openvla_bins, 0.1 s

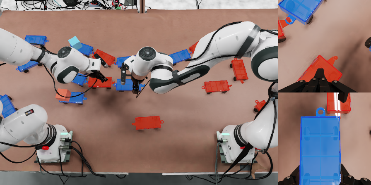R -33 -42 1006, -20 32 92, 1 -94 33, 72. L -217 -84 1078, 38 30 88, 60 65 -47, 0. Camera 1041, -1 -34 -94

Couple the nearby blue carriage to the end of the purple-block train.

124 120 134 128 128 127 93 128 128 128 128 128 128 1
